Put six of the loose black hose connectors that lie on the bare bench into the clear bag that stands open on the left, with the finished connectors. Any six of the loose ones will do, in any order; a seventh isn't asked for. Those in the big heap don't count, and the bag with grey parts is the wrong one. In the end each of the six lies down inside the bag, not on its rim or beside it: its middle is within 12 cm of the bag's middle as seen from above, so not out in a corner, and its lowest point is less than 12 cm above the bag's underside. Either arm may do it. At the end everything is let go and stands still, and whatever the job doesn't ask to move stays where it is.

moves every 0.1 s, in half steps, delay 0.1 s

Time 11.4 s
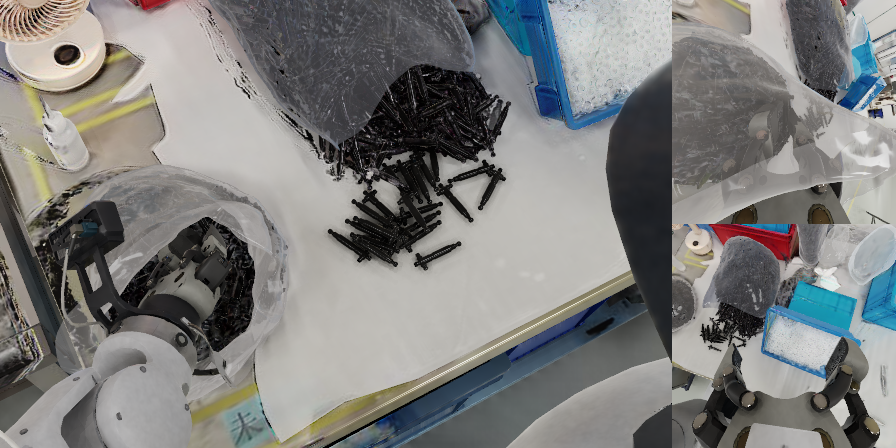C565 R575649394443562554569500572121e661660326 L469690337517548586574437521007e432614223

L496502509503500499514
L497504503500498500511
L497502501500498500508
hold
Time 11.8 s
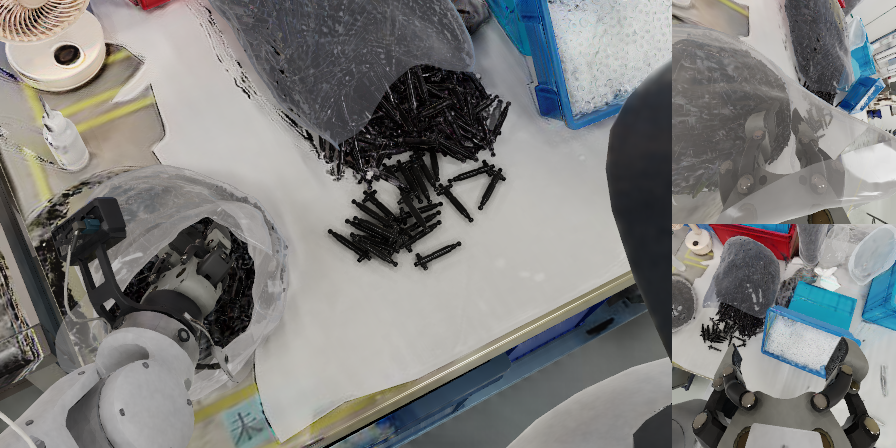C565 R575649394443562554569500572121e661660326 L469691339517547587574436520016e432614225

hold
hold
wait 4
L494494476492500499500
L491488451482498495500
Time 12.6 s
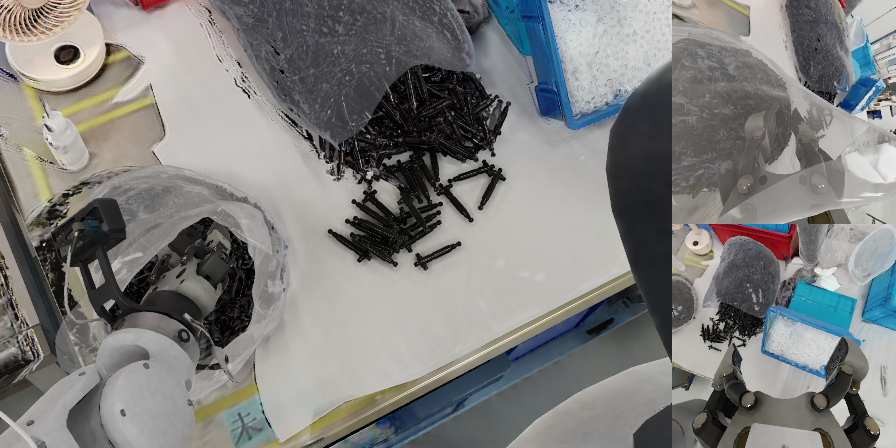C565 R575649394443562554569500572121e661660326 L468691338516548586574436521016e432615223

L490476438480496497500
L492468437477496498500
L495460440477496498500
L498454444478498500500
